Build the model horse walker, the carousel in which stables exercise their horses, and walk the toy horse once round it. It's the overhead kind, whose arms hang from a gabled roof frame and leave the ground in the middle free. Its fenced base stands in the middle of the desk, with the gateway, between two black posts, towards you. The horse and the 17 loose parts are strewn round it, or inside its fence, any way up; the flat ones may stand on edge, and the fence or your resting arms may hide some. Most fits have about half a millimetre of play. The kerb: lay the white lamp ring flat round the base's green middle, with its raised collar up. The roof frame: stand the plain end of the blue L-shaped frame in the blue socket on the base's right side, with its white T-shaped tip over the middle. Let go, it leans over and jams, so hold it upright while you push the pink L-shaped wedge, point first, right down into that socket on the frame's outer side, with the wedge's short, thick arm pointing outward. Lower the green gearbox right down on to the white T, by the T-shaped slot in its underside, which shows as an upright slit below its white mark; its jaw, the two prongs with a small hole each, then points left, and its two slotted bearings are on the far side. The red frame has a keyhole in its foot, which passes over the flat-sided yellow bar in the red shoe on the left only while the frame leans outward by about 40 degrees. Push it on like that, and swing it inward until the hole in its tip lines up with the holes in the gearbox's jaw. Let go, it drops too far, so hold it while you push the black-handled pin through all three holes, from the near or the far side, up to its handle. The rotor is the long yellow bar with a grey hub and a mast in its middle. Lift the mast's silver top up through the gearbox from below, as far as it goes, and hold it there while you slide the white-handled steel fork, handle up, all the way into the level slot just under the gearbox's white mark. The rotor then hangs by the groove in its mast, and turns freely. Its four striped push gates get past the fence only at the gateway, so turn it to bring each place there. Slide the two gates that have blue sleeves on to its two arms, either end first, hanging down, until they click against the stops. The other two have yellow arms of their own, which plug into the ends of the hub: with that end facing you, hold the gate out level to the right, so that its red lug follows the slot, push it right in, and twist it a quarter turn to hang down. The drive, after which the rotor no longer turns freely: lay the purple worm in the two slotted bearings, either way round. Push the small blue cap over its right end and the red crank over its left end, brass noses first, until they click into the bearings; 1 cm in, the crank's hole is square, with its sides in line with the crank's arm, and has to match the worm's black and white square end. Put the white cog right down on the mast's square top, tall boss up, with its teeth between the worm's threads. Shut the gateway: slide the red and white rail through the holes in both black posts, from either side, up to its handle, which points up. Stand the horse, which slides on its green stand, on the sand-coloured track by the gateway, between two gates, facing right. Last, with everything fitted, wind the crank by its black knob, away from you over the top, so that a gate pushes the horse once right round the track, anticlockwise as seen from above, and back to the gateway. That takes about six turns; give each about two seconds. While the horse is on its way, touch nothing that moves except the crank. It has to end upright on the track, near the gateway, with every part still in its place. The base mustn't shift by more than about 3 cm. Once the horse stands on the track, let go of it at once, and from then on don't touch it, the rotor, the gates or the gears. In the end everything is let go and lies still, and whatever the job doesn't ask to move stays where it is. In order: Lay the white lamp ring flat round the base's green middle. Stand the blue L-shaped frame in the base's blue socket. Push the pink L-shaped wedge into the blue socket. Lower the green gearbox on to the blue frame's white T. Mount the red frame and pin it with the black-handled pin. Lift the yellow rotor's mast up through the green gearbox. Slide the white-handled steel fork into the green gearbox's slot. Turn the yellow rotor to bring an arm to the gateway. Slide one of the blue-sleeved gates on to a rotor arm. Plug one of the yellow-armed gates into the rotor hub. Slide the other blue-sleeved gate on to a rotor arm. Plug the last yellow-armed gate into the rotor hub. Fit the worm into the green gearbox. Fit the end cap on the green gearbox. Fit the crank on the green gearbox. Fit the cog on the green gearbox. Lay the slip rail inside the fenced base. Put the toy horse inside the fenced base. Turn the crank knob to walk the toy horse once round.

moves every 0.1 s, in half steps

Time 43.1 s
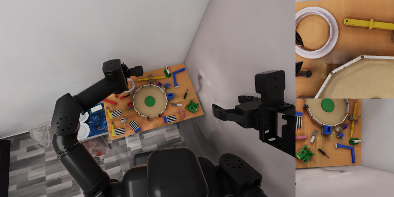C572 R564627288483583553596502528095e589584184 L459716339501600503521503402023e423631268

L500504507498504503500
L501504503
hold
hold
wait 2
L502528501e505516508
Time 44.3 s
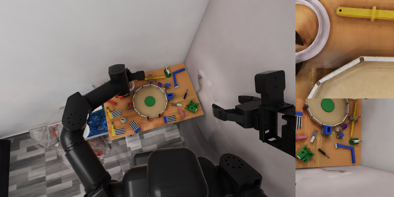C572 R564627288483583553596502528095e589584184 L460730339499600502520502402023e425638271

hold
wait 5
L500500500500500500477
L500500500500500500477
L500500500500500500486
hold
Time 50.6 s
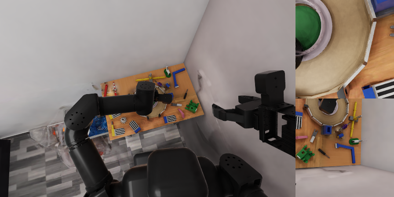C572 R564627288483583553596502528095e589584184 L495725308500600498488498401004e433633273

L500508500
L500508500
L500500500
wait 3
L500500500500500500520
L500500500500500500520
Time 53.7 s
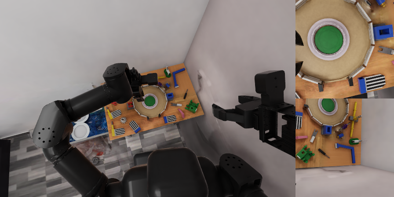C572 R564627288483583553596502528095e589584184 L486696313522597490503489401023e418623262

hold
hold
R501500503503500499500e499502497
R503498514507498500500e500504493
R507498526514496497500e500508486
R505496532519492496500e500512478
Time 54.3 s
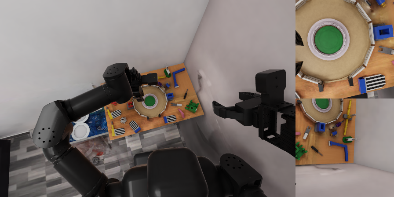C572 R565627291483580557596499529095e589585182 L486696313522597489503489401023e418623262

R503496533525486495500e500518471
R498494532529482492500e500522467
R488496526527478491500e500524467
R477500516526472489500e500524467
R468506505525466487500e500526467
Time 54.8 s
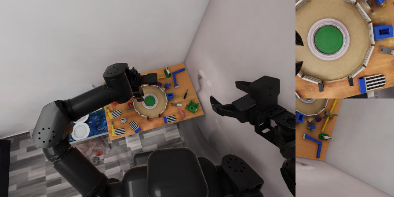C572 R561625300474564573586480548095e589591174 L486696313522597489502489401023e418623262

R459512493520464487500e499528468
R453518484518464488500e500526471
R453522477515464488500e500524474
R458526473509470489500e500520478
R469522475505478492500e498516484
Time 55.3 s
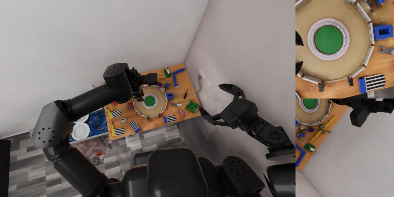C572 R550629295458558570564464568095e589596168 L486696313522597489502489401023e418623262

R482514484503486495500e499510490
R494506494e499504497
hold
hold
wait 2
R501498503501500498500e499498502
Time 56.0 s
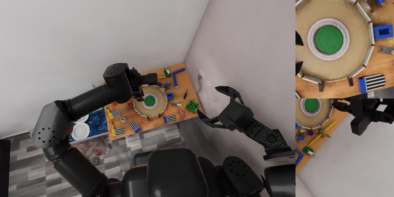C572 R548630294456557569561462570095e588597167 L486696313522597489502489401023e418623262

R503494509502498494500e497492508
R506490520505498489500e495482516
R508486532506498483500e494474525
R511484543507496478500e492466535
R510478551509494475500e489460543
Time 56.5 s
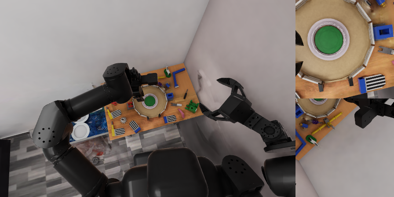C572 R550627301463560571552450569095e587591173 L486696313522597489502489401023e418623262

R510478559511492472500e488458552
R506478568512488467500e487454561
R502482575511486464500e485452571
R496486581511484462500e482454579
R490492586512480460500e480456587
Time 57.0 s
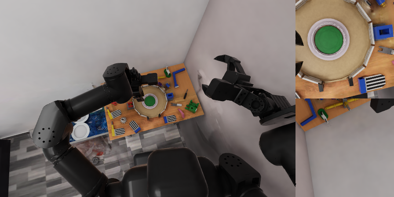C572 R551622320474562574523429567095e583580190 L486696313522597489502489401023e418623262

R482500591510476459500e479460596
R476512592508474458500e479466603
R468524594507470457500e477472609
R463540590505466456500e477480614
R461554587504462457500e476490618
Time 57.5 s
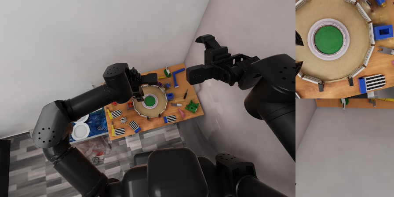C572 R545625341479565573478424561095e578573213 L486696313522597489502489401023e418623262

R460570581500460460500e476500618
R461586575497460460500e477510621
R462600566494460461500e476520618
R467612555492458461500e476528615
R471622545489458465500e478538612
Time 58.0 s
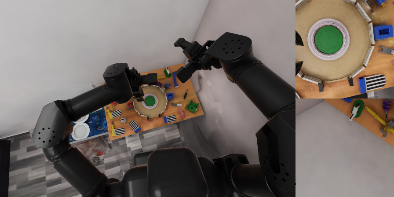C572 R536648358480574564431443544095e572576243 L486696313522597489502489401023e418623262

R479630536487460468500e479546606
R486634525486460467500e479552598
R496634517485462469500e480556590
R501630510484466473500e483560582
R508626503485468476500e486562574
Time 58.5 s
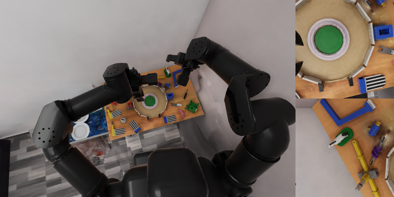C572 R535685364485588545405475517095e567590269 L486696313522597489502489401023e418623262

R512618496484470477500e487560565
R517608492485474479500e488560556
R517596492486476481500e488556547
R516586489486480484500e491552540
R517572492490484486500e494544532
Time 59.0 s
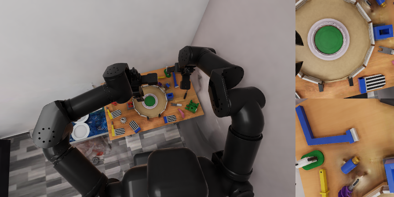C572 R541710362494595531400495497095e564604281 L486696313522597489502489401023e418623262

R514556490492488490500e495536523
R507540493494492494500e496526517
R503524495495494497500e496518509
R498510499e498508506
hold
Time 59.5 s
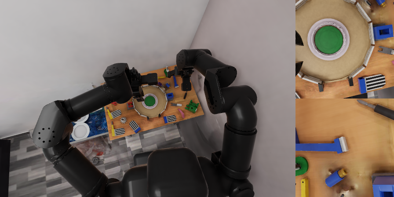C572 R543717360497596527400499491095e563609285 L486696313522597489502489401023e418623262

hold
hold
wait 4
R500500500500500500460
R500500500500500500460
R500500500500500500460
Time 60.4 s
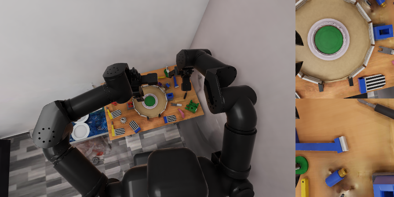C572 R542717360496596527400499491068e563609285 L486696313522597489502489401023e418623262

R500500500500500500460
R500500500500500500473
R500500500500500500484
R500500500500500500493
hold
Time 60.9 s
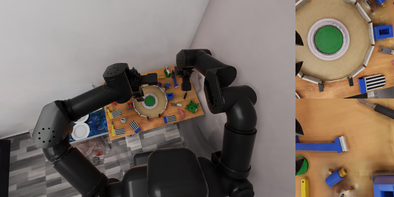C572 R542717360496596527400499491033e563610285 L486696313522597489502489401023e418623262

hold
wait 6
R499526509e495518511
R495576526e489558528
R494592525501498498500e487570532
R498554511e492538516
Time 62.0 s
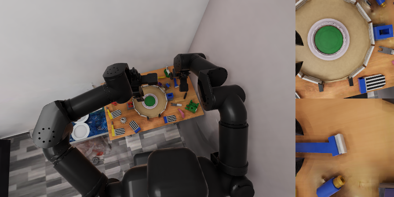C572 R542728364497596527400500491033e562618289 L486696313522597489502489401023e418623262

R498512503
hold
hold
hold
R498500499500500500468
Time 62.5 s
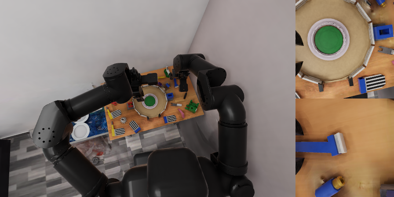C572 R542730365497596528400499490028e562619290 L486696313522597489502489401023e418623262

R498500499500500500468
R500500500500500500477
R500502500500500500487
R500502500500500500487
R499502497500500500487
hold
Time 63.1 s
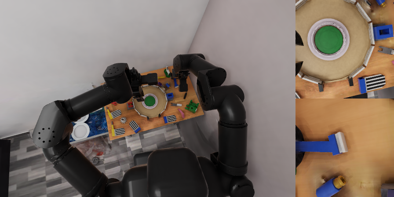C572 R542729365497596528400499490014e561619289 L486696313522597489502489401023e418623262

hold
hold
hold
R498494496499502502490e501494498
R493472486498510503490e502474489
R487442472497518505490e506446475
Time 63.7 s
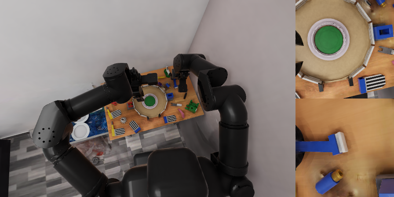C572 R541728363497596527400498494014e562617289 L486696313522597489502489401023e418623262

R483412460497524508490e510422459
R479394441496528509490e512406441
R479386422493532510490e513398428
R478386405491532511490e517400415
R481392393488532511490e517408407
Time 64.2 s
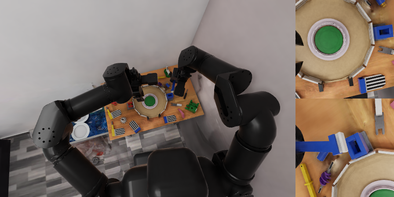C572 R535700342495598520404490525014e565593271 L486696313522597489502489401023e418623262

R483404387486530510490e518420402
R488418390486526507490e519434405
R489434400488522507490e517450415
R491452422491516506490e513464432
R494472451493508503490e508480458
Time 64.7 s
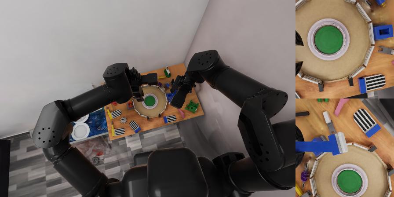C572 R532684318492599510412488545014e568579252 L486696313522597489502489401023e418623262

R498488482e504492483
R499496497
hold
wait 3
R482502498501504506490e499498497
R444514488501514513490e496500500
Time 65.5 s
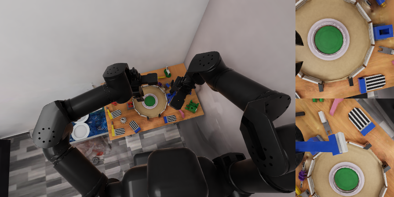C572 R531683317490599510413487547014e569578250 L486696313522597489502489401023e418623262

R408528469498524518490e490500501
R399540447493530519490e487502501
R418548435490532512490e486502503
R450548434488528504490e488502504
R475534450491516499490e492502502
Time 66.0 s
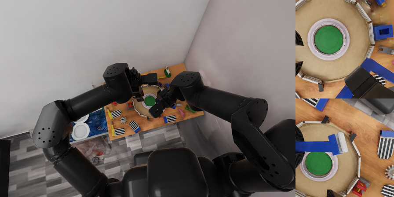C572 R510693304481598509433480571014e566579250 L486696313522597489502489401023e418623262

R492516476e496502502
R497504493
hold
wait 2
L501502503504502498500e494506498
L501512513510506495500e482520495
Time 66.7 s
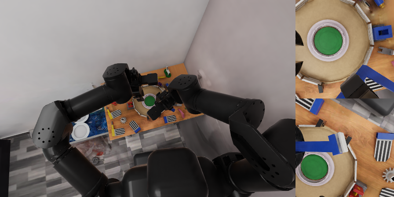C572 R510694303481598508433481572014e566579250 L486696314522597492501491400023e417625261

L503522525519510489500e466538490
L504528534530516483500e450558482
L506528539538520477500e437574469
L508522536545520474500e431582456
L504510531552518474500e429586440
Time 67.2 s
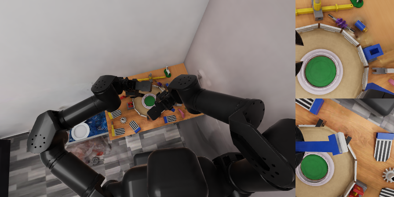C572 R510694303481598508433481572014e566579250 L488701326539589522487529405023e404640254

L501494520560520474500e428586423
L493480503562520478500e432578406
L490468479561518482500e440566394
L492460454561520487500e448548385
L497460427558524492500e458528380
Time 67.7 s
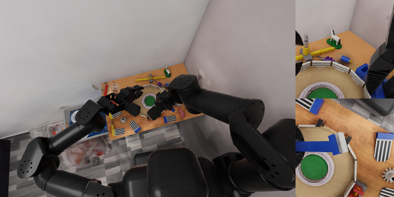C572 R510694303481598508433481572014e566579250 L486691324560556557480579442023e388656229

L503466407552526498500e468510384
L515476393544528502500e478494393
L523486384536530507500e486480408
L527496384528530508500e493472422
L525504399521526509500e497472438
